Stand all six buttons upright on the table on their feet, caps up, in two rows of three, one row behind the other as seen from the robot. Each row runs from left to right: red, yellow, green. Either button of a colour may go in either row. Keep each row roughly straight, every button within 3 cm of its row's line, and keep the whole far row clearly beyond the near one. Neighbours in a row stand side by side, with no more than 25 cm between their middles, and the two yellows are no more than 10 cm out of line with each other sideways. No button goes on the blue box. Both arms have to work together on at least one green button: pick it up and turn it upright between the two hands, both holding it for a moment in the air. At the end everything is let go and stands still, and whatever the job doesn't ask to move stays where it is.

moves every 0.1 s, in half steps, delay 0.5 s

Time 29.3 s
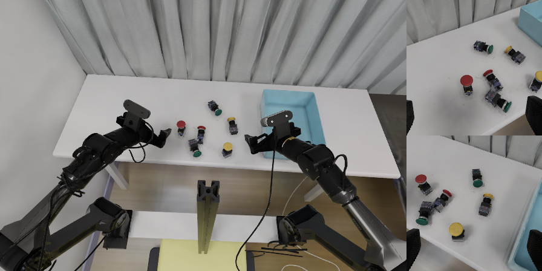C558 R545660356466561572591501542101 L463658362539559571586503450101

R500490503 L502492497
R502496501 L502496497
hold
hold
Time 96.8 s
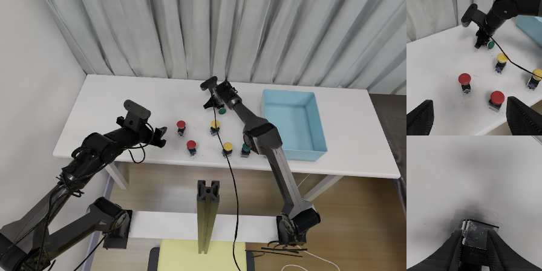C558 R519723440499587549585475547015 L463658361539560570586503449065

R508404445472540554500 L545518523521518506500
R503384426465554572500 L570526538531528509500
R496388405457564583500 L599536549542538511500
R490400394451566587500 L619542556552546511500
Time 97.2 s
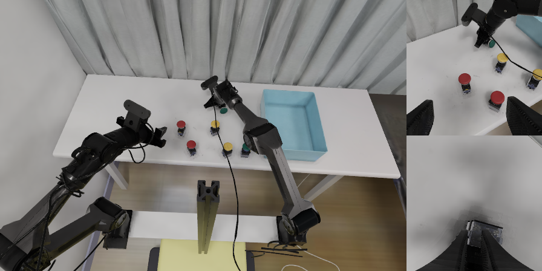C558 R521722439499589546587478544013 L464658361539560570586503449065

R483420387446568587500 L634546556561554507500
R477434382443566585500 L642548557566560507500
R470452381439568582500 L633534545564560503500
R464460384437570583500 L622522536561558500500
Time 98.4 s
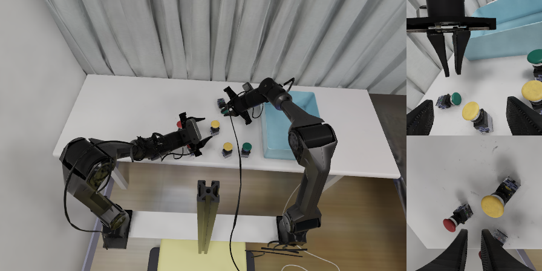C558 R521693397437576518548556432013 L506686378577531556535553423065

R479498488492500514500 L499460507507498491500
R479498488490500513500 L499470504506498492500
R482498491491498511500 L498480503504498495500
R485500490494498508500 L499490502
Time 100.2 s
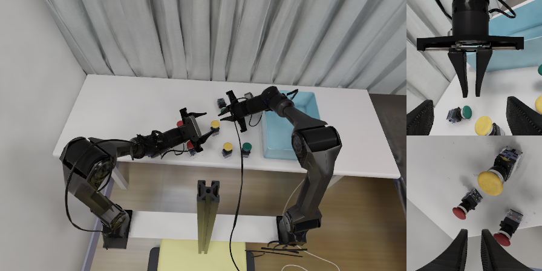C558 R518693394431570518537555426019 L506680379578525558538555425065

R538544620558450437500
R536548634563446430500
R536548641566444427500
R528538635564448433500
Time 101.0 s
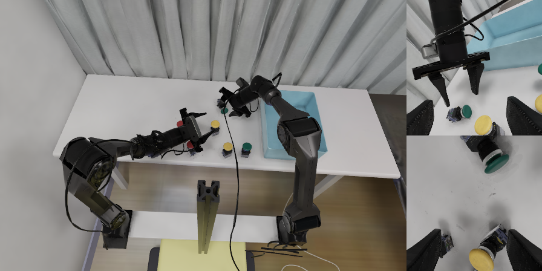C558 R525709419460589523586545475062 L506681379578525558538555425065

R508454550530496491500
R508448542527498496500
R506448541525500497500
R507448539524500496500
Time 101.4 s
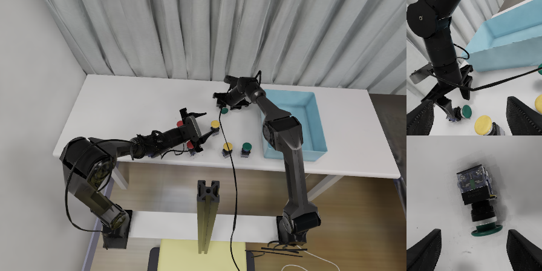C558 R525718429473592530596529499062 L506681379578525558538555425065

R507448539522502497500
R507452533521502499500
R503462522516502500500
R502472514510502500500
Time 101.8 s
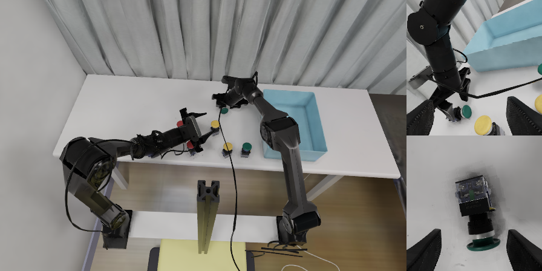C558 R525719430475591532597526502062 L506681379578525558538555425065

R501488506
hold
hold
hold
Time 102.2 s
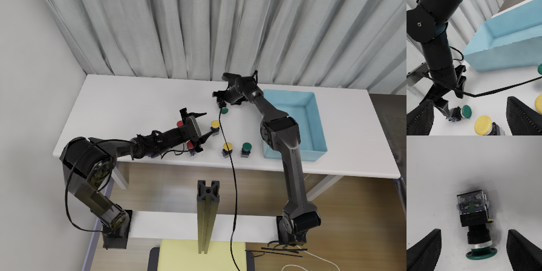C558 R526715435476589539597525504062 L506681379578525558538555425065

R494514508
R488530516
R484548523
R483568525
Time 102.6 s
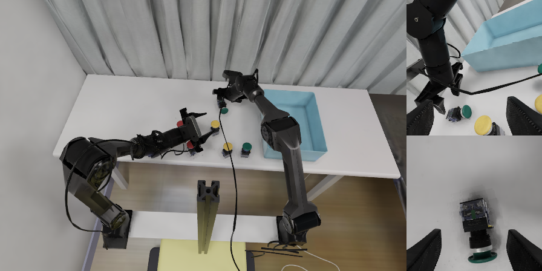C558 R526713435476588540597525504062 L506681379578525558538555425065

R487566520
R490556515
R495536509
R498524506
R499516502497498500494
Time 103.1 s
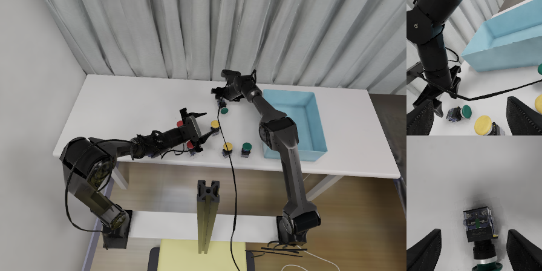C558 R523719439476588542597525504062 L506681379578525558538555425065

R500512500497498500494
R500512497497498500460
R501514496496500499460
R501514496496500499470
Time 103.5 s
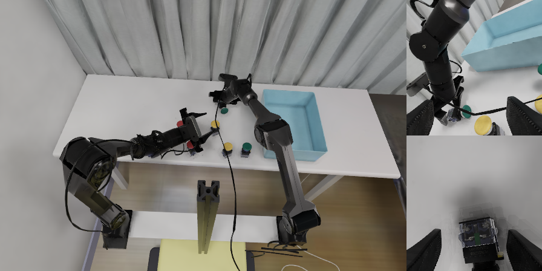C558 R522723441476588542597525504061 L506681379578525558538555425065

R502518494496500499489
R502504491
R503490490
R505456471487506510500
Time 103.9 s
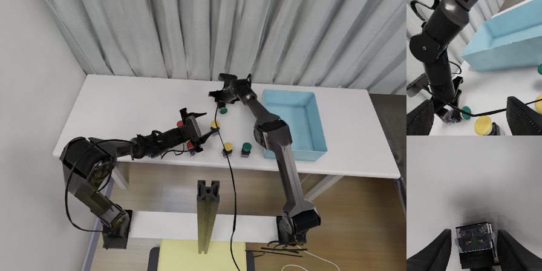C558 R522723442475587543597525505020 L506681379578525558538555425065

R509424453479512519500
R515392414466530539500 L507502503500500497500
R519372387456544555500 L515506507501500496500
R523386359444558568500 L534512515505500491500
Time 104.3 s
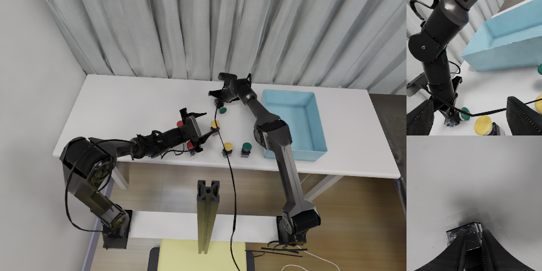C558 R522723442475587543597525505013 L506681379578525558538555425065

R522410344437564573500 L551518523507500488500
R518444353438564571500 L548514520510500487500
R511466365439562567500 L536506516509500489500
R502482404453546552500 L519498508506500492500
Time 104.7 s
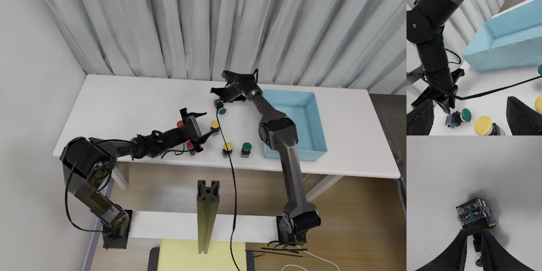C558 R523710430467589532591539488013 L507680380578524558538555426065

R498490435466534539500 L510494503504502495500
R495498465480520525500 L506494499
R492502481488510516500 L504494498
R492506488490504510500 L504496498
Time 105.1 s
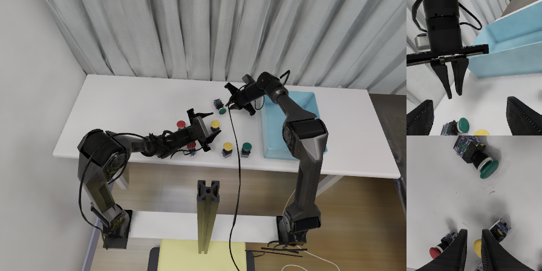C558 R528696407446581521562556444013 L514684383578519559541555427065

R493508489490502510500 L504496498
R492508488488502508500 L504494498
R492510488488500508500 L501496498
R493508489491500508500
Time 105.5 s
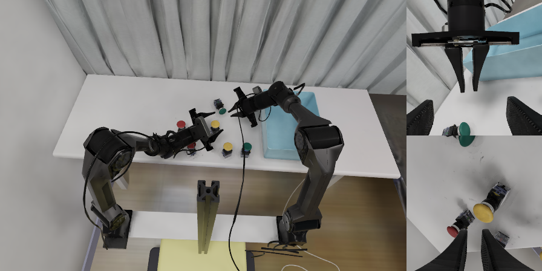C558 R528694400439576523545557431013 L515684383578518559542555428065

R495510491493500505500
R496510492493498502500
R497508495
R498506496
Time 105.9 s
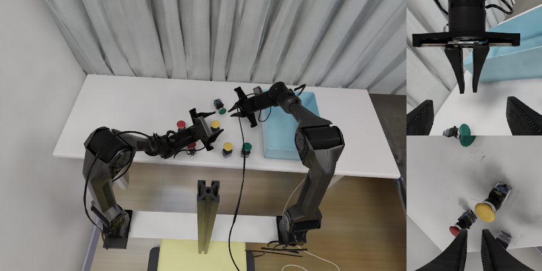C558 R528693400438575523543557430013 L515684383579517559542555428065

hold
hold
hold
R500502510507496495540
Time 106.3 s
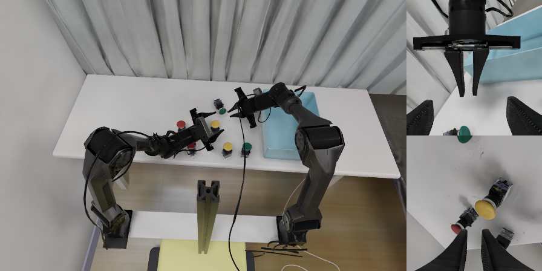C558 R528694399436574521541556428013 L515684383579517558541556428065

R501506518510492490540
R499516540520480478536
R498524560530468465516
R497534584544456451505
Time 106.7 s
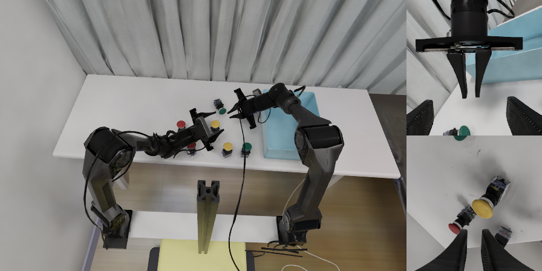C558 R528694399436574520542556428020 L515684383579517559542555428065

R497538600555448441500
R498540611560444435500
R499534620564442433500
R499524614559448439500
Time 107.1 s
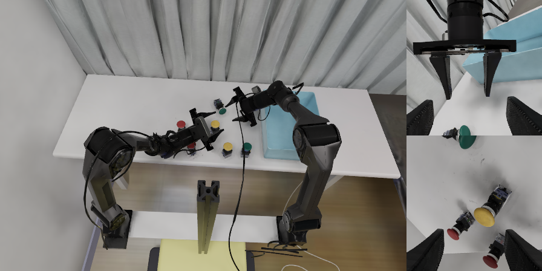C558 R528697406443579521556556439061 L515684383579517559542555428065

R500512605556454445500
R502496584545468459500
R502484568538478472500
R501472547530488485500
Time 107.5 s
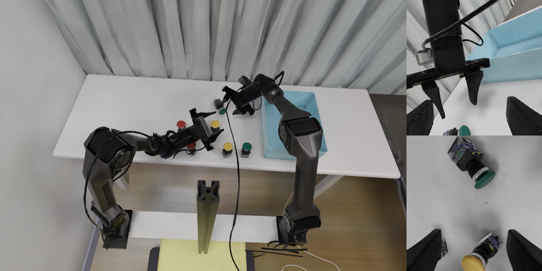C558 R527707421462589526587544477061 L515684383579517559542555428065

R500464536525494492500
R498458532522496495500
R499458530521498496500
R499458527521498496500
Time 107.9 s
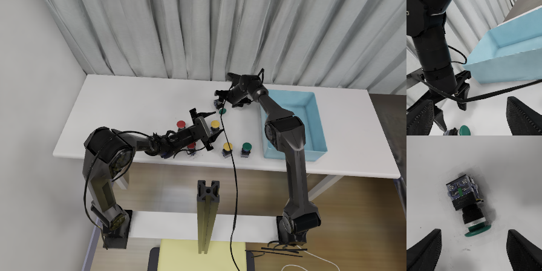C558 R527714429474591532596528498061 L515684383579517559542555428065

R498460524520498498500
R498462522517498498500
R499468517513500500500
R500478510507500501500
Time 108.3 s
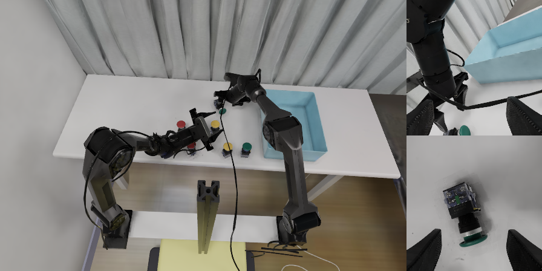C558 R527714431475591533596526501061 L515684383579517559542555428065

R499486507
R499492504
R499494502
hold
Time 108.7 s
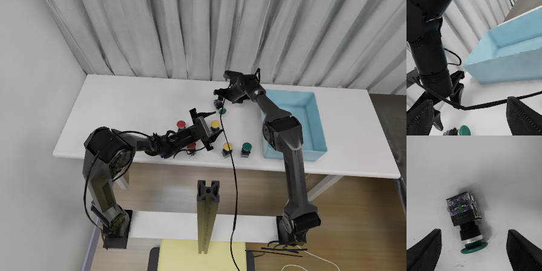C558 R527711433476589539597525504061 L515684383579517559542555428065

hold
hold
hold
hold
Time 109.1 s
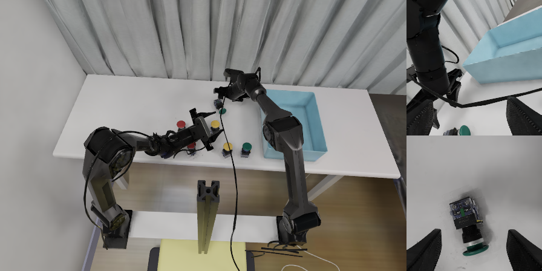C558 R527710434476588540597525504061 L515684383579517559542555428065

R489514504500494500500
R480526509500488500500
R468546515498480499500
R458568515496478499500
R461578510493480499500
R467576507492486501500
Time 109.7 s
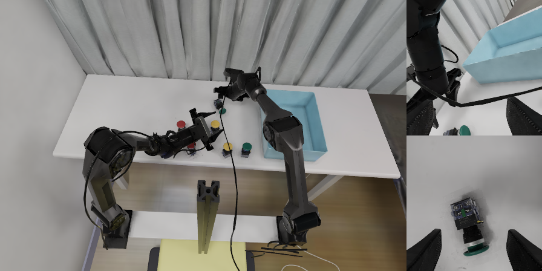C558 R527709434475588541597525505061 L515684383579517559542555428065

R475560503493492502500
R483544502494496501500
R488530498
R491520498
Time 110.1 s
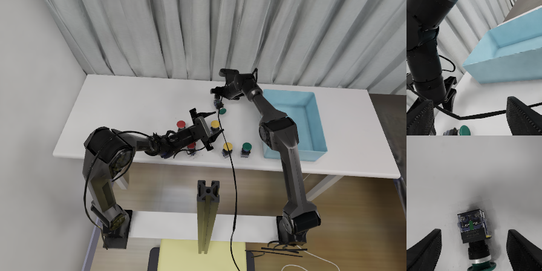C558 R521717438471587539596524517061 L515684383579517559542555428065

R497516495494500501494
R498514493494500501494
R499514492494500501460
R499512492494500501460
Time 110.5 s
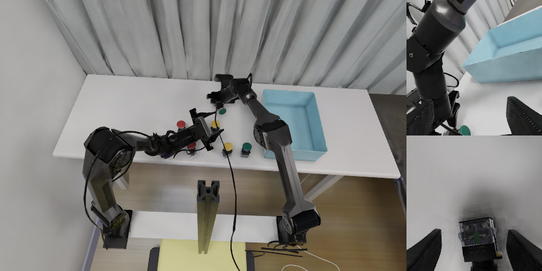C558 R518723440470587538595524519061 L515684383579517559542555428065

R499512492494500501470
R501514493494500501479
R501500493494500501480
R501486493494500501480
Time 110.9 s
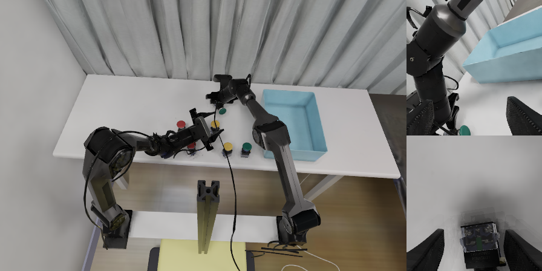C558 R518723440470587538595524519038 L515684383579517559542555428065

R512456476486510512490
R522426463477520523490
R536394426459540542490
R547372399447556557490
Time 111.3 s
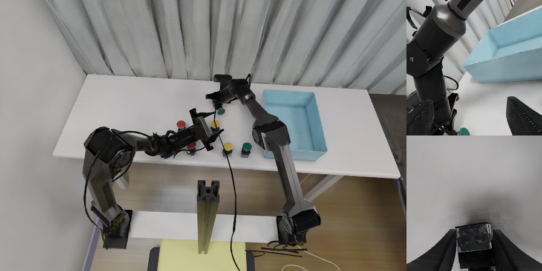C558 R518723440470588537595524519033 L515684383579517559542555428065

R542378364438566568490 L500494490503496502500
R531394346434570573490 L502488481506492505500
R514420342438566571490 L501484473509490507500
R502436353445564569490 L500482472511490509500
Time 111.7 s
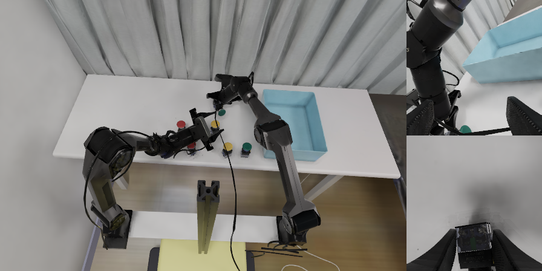C558 R521714432464589527593537503033 L515684383579517559542555428065

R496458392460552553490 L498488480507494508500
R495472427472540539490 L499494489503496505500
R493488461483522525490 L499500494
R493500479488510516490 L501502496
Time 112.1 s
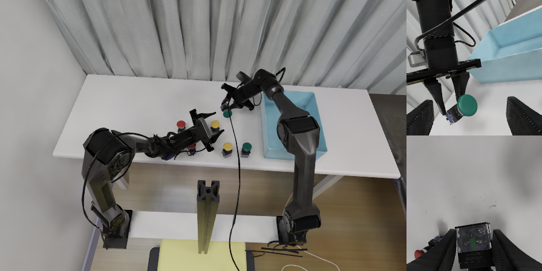C558 R527696407443580518568558455033 L516682381577516562543559431065

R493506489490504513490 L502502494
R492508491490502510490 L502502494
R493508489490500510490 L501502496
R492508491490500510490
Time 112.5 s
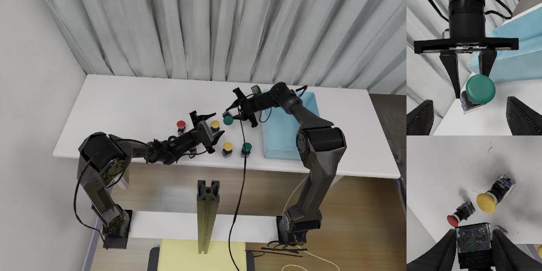C558 R527690397434572523547562438033 L515680379575516564544561434065

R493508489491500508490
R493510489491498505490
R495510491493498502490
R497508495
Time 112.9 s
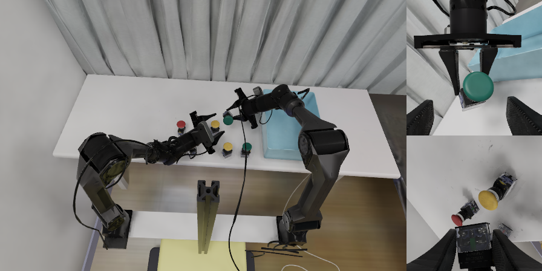C558 R527690397434571524545563436033 L515681379575516564543561434065

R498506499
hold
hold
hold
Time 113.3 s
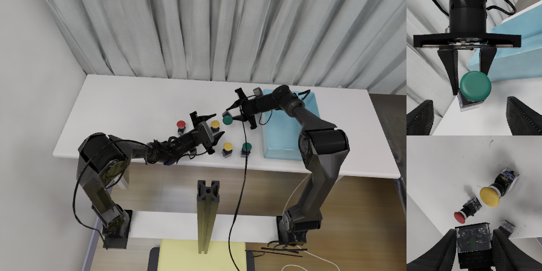C558 R526690396432570522542562434033 L515681379575517564543561434065

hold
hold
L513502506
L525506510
